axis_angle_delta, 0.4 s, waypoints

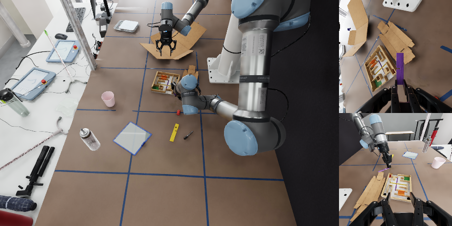R 436 42 168, 0 71 -71, 100 0 0, 62. L 364 293 64, 20 -48 -86, -58 65 -50, 21. Camera 372 1111 1020, 2 -57 -82, -100 -3 -1

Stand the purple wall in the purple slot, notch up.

right position: -0.1 0.0 0.0; rotation: 0.99 0.07 0.08 0.1; gripper: 6.2
left position: 9.7 -10.7 6.8; rotation: -0.43 -0.71 -0.56 19.0; gripper: 0.0
